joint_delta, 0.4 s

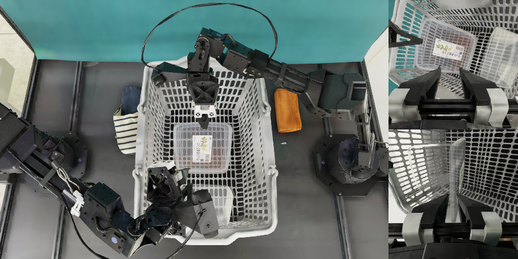R joints -19 31 -44 35 112 -9, 45 -3 263, -56 -2 -83, 83 1 -56, 9. L joints -35 11 -13 47 91 -40, -110 37 293, 61 -40 -69, -79 -25 -56, 31. Camera -239 21 953, 35 0 -94, 1 -100 0

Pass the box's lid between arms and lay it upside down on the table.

R478469452537528604491 L507448507499440424501
